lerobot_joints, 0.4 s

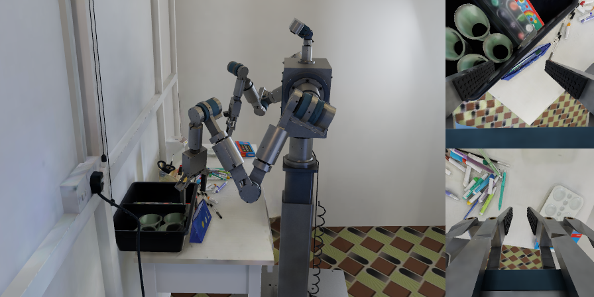R joints 144 -61 -111 -114 57 135 26, 363 -316 146, 21 1 -98, 31 -95 5, 30. L joints -114 -73 93 -125 -47 133 0, 397 397 155, 10 -26 -96, -58 -80 15, 92. Camera 83 1828 880, 13 -93 -34, -99 -14 0
{"right_j1.pos": 143.8, "right_j2.pos": -60.6, "right_j3.pos": -110.5, "right_j4.pos": -114.4, "right_j5.pos": 56.9, "right_j6.pos": 135.4, "right_j7.pos": 26.0, "right_grip.pos": 32, "left_j1.pos": -114.2, "left_j2.pos": -73.1, "left_j3.pos": 93.3, "left_j4.pos": -125.3, "left_j5.pos": -46.9, "left_j6.pos": 132.9, "left_j7.pos": 0.4, "left_grip.pos": 99}

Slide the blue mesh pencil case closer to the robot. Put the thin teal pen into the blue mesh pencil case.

{"right_j1.pos": 143.1, "right_j2.pos": -69.7, "right_j3.pos": -119.6, "right_j4.pos": -108.5, "right_j5.pos": 46.6, "right_j6.pos": 128.0, "right_j7.pos": 38.9, "right_grip.pos": 32, "left_j1.pos": -109.1, "left_j2.pos": -68.1, "left_j3.pos": 81.8, "left_j4.pos": -118.0, "left_j5.pos": -63.3, "left_j6.pos": 124.8, "left_j7.pos": 30.8, "left_grip.pos": 99}
